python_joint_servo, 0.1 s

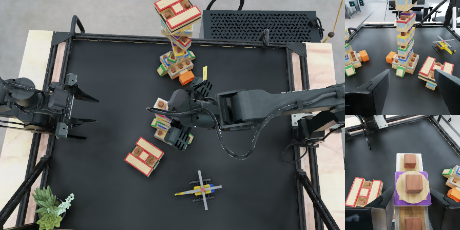R joints 9 99 95 -46 22 23, -6 1 253, 28 65 -71, 92 -38 1, 31. L joints 0 14 22 -27 0 0, -1 234 201, -1 -94 -33, -100 1 1, 56. Camera -223 -13 959, 28 2 -96, 5 -100 0
right.servo_j([0.161, 1.730, 1.659, -0.802, 0.383, 0.403])
right.gripper.move(0.031)
left.servo_j([-0.005, 0.246, 0.382, -0.475, -0.008, 0.003])
left.gripper.move(0.056)

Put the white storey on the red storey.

right.servo_j([0.161, 1.723, 1.633, -0.779, 0.385, 0.405])
right.gripper.move(0.000)
left.gripper.move(0.057)
